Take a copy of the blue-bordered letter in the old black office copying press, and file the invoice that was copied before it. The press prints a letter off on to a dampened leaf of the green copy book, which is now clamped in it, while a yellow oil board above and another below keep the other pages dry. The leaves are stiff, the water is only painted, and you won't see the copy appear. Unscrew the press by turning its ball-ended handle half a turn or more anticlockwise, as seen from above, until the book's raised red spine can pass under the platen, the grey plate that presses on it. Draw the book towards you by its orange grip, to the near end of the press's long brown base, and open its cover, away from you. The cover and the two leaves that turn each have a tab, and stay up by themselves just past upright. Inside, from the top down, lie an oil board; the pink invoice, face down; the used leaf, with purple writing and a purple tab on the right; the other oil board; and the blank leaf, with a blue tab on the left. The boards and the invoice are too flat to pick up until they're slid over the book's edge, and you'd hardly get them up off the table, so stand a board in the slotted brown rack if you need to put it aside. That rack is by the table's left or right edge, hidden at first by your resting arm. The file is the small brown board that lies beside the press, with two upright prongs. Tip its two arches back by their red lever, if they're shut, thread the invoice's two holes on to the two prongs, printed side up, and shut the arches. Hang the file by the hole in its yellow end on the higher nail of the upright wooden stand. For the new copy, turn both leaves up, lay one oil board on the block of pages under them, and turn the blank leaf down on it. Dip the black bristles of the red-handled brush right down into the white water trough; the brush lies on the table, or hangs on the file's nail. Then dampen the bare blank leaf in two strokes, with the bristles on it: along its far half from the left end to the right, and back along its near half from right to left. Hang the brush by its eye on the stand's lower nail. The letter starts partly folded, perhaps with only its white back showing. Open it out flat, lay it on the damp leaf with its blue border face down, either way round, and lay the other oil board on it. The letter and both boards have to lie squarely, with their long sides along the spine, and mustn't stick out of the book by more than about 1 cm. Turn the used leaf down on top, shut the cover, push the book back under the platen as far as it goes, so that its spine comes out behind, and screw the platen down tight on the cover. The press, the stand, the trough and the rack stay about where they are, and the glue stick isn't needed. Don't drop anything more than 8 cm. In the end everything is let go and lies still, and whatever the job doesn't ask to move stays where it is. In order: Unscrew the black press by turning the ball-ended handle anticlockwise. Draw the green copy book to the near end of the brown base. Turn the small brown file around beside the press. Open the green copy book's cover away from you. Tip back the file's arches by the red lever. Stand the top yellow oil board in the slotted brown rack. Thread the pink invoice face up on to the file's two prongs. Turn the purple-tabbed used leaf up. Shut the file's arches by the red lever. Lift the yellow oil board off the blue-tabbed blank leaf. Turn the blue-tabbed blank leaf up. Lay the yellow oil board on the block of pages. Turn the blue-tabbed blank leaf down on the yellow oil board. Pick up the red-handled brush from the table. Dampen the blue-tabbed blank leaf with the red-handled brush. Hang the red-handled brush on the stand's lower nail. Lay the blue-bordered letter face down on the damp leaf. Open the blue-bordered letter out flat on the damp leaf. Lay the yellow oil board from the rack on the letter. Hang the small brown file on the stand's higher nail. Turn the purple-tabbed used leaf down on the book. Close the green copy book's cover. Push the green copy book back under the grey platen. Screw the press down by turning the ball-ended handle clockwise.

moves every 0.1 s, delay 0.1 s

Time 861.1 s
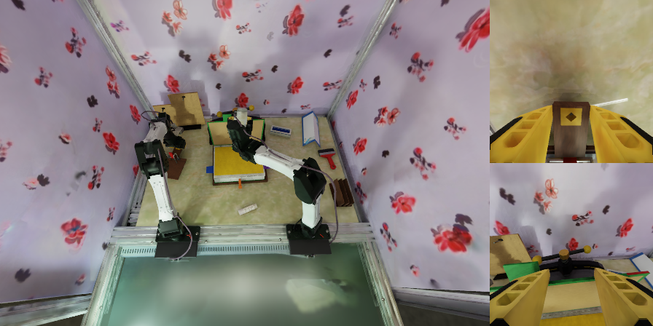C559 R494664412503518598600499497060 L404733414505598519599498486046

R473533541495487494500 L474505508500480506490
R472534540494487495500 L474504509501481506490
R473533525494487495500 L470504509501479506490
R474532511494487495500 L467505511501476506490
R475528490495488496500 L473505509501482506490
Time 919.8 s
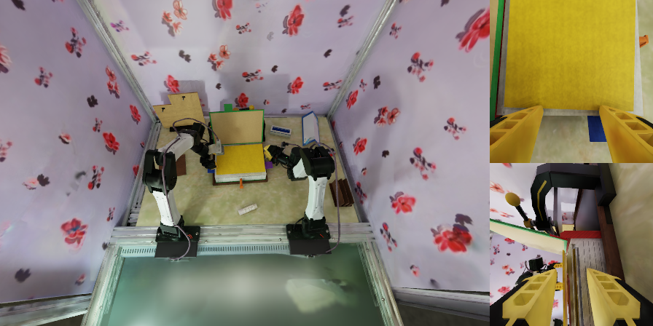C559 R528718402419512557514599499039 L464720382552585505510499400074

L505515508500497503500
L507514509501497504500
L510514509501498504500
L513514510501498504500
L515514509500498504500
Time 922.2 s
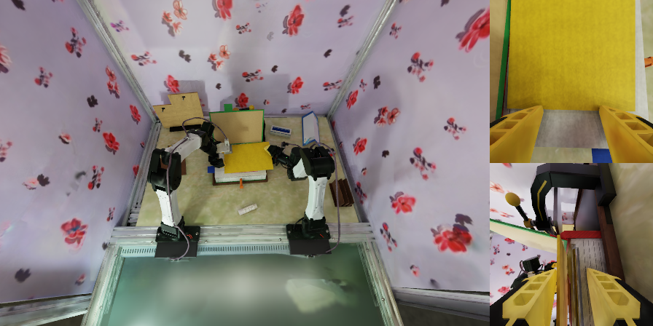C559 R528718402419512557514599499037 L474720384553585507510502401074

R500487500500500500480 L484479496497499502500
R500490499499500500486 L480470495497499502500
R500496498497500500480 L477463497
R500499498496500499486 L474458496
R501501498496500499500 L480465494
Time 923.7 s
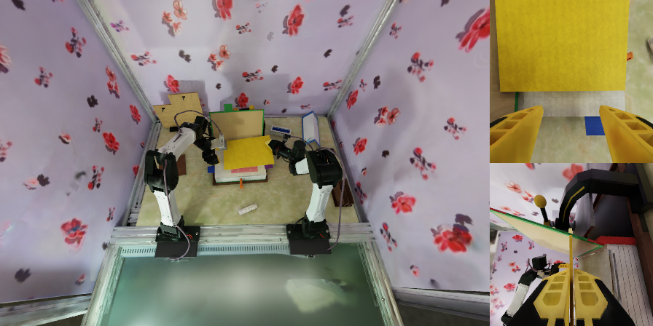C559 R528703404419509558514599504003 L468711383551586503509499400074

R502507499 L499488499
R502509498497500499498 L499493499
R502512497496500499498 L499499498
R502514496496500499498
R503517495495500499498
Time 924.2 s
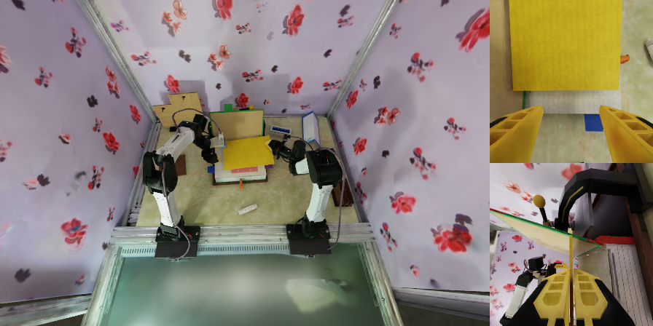C559 R528704404419509558514599504003 L468708383552585505509501400074

R503518495494501499498
R503518495495501499498
R503517495495500499498
R502516496495500499498
R502515496495500499498
R502515496496501499498
R502515496495501499498
R503515496495500499498
R502515496496500500498
R502515496496500500498
R502515497496500499498
R502514497496500499498
R502515497496500499498
R503515497496501499498
R502515497496501499498
R502515497496501499498
R502515497496500500498
R502514496496500500498
R502514496496500500498
R502515497496500500498
R502515497496500499498
R502515497496500499498
R502515497496501499498
R502515497496501499498
R503515497496500499498
R502515496496500500498
R508501493497500496498 L506498502500495500500
R515488491498501493498 L511497504500490501500
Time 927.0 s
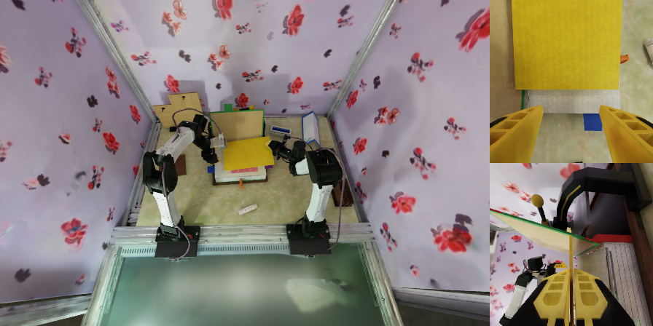C559 R528704403419510558514599503003 L468708383551586505510500401074

R521476488499501490498 L516496506500485501500
R516481489499500491498 L513498507501487501500
R517490486496499489498 L511499510501485501500
R518497484493498487498 L510501511501483501500
R524490482493498486498 L512502512502482501500
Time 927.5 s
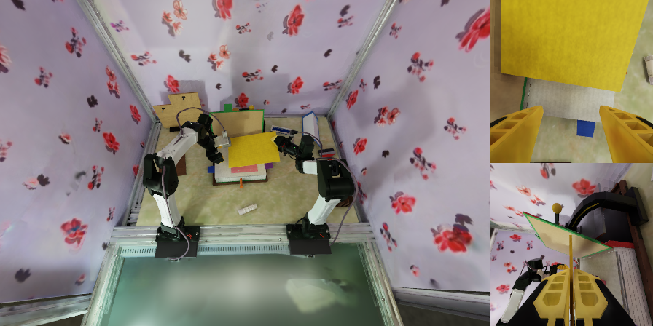C559 R535693401423515562524597506003 L473705382548587510524498403074

R517488486496497489498 L510502511503486501500
R517488485496496488498 L510503511503485500500
R519493481494496487498 L510504512503483500500
R526489478493498485498 L512504512503481501500
R519490481495497489498 L510503511503485500500
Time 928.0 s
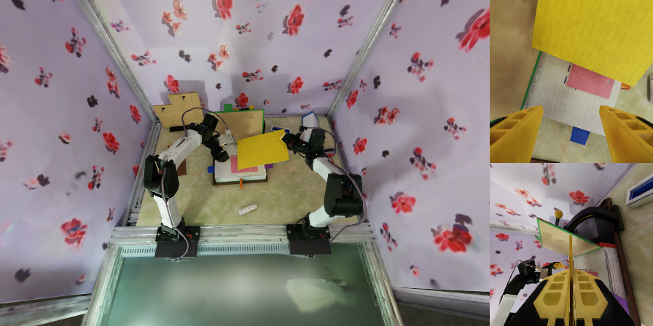C559 R545684398428528564540592505003 L477704384543588518540499409074

R518490480495497489498 L509502512503484500500
R521494479494498487498 L509502512504482500500
R528489477494499485498 L511502512504481500500
R520489481496498489498 L510503511505485500500
R520490479496499488498 L509503512505484499500
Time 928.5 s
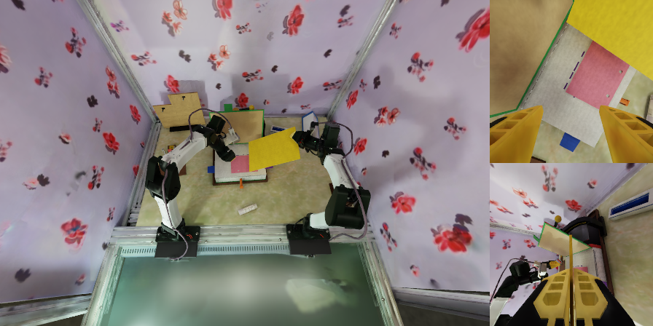C559 R555675393435538566554584505003 L482704385537589526556501417074

R522494477495500486498 L509504512505481499500
R528491477495501484498 L512503512505480499500
R531484475497501482498 L515503511506479499496
R531485473497501481498 L515503511507477499500
R526491473496500483498 L513504512507478499500
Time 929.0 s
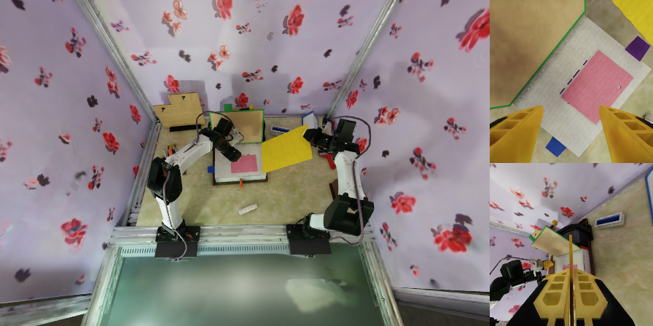C559 R566666388445548569569572505003 L487704385531589534571502429072

R526493471495500483498 L512505512507477498500
R528493470495500482498 L512507511507475498500
R524494473495500484498 L510508512507477498500
R525493471496499482498 L512511510507476498500
R525493469495499481498 L512514510507475498500
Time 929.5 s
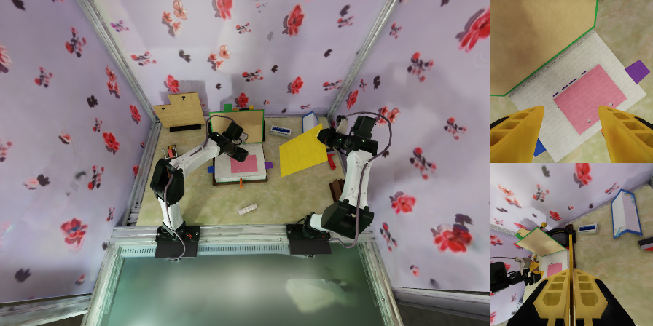C559 R579659381461558571584554502003 L493703384522587544585504448071

R522495472495499484498 L509515510506478499500
R522495471495499483498 L510518510507477499500
R524496468494498482498 L510521511507474499500
R520498473494498485498 L509521512507478500500
R522498471494498483498 L509520512508477499500
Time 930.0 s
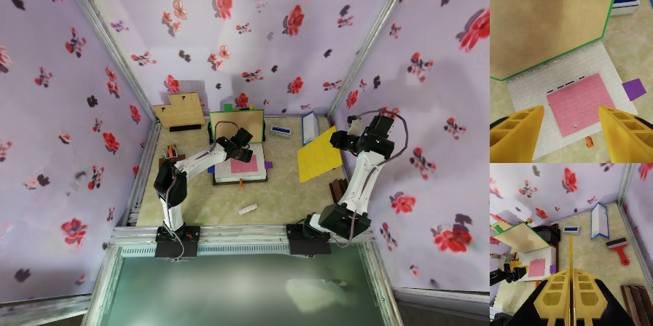C559 R590654373477565572595532500003 L498703382512584553595505470071

R523501470493497482498 L508516514510475498500
R519502473493498485498 L507513515509478498500
R522502472493497484498 L506513516510478497500
R522504472493496484498 L503512517510478498500
R522504473493497486498 L501512516510479498500
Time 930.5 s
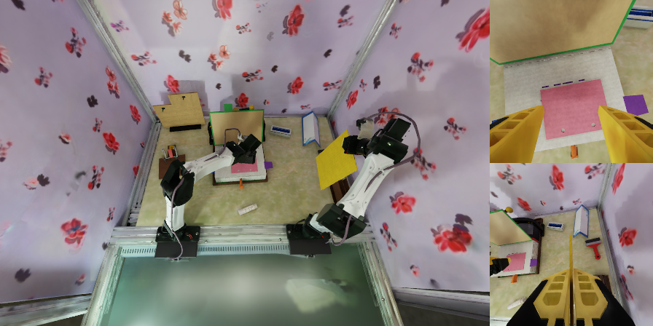C559 R601653365493571570599510499003 L500706382501581559600504493071

R517508477494496488498 L502512515508485500500
R512510481494495491498 L500512512506490501500
R510512484494495494498 L500512512505493502500
R507514486494496496498 L500512511504495503500
R505515488494496498498 L501513511503496503500
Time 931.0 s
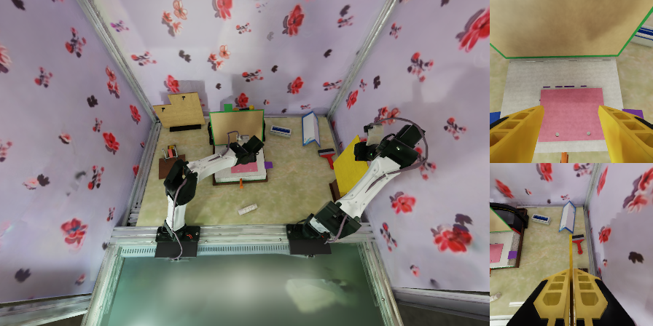C559 R610653358505573569600493500003 L500706384495578562600501507071

R503515489495497500498 L502513510503497503500
R503515490495497500498 L501514509503498503500
R502515490495498501498 L501515509502498504500
R502514491495498501498 L501515509502498504500
R501514491496498501498 L501514509502498504500
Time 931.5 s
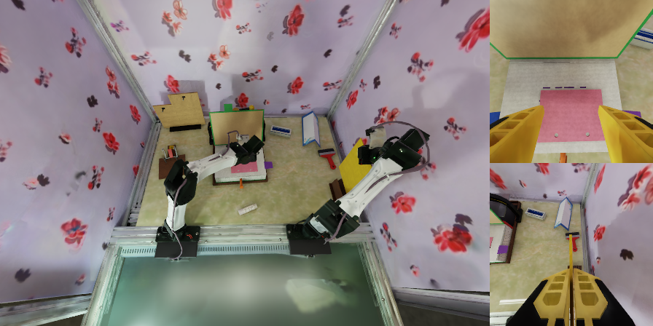C559 R613655356508574567599487502003 L500705384495578563600500507071

R499512493496498502498 L501514509502498504500
R497511495496498503498 L500515509502498504500
R496510496497498504498 L500515508502498504500
R496509496497499504498 L500516508502498504500
R496509496497499504498 L500516508502498504500
